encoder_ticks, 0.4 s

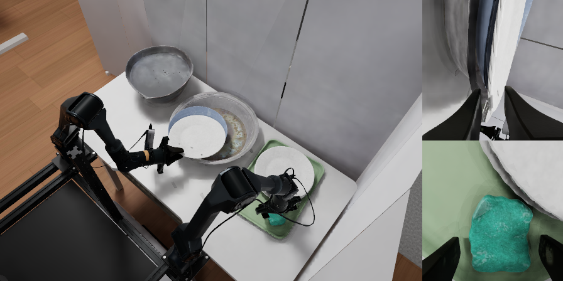R joints -23 115 -64 0 42 -79, 325 -432 30, 0 0 -100, 84 -54 0, 77. L joints -74 120 -38 -54 -62 -93, 253 -22 95, 85 -39 -36, 42 8 90, 21. Camera -173 -561 1198, 42 37 -83, 66 -75 0
1788,3352,1315,2053,2522,1148,77,1209,3419,1620,1431,1339,987,21

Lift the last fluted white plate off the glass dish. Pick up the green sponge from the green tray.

1789,3371,1322,2061,2495,1148,78,1231,3422,1614,1454,1346,982,20
